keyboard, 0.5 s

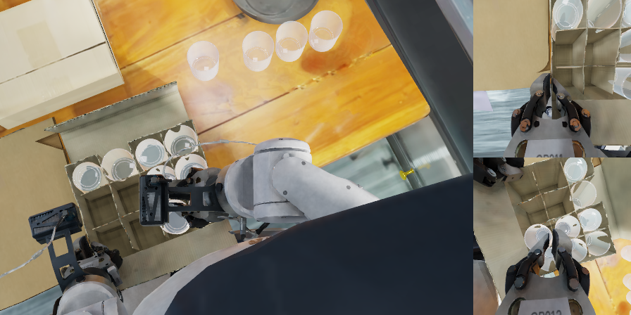R -97 1022 109, -65 76 -2, -3 1 100, 4. L -226 1043 39, -18 85 50, 94 0 35, 2. Camera 1115, 0 98 17, 100 0 0

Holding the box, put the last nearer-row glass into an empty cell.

R> d4 r21 w1 z32 L> z29
